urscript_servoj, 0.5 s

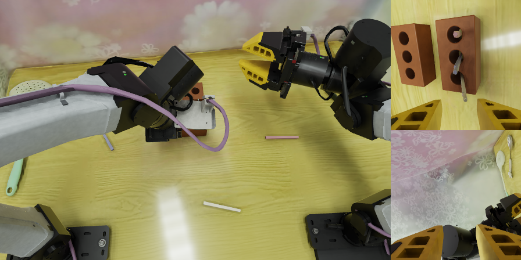R joints 19 75 31 41 -50 104, 287 -74 244, 36 93 -4, -27 7 -96, 30. L joints -50 87 57 -39 -9 45, 239 71 102, 36 -18 -92, -93 1 -37, 31. Camera -44 45 634, 43 -4 -90, -5 -100 2
servoj([0.3345, 1.3085, 0.5408, 0.7129, -0.8720, 1.8138]) # right
rq_move(175) # right
servoj([-0.8664, 1.5116, 1.0034, -0.6755, -0.1614, 0.7804]) # left
rq_move(172) # left

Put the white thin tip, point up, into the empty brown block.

servoj([-0.8534, 1.6455, 1.0474, -0.6765, -0.1591, 0.7843]) # left
rq_move(173) # left
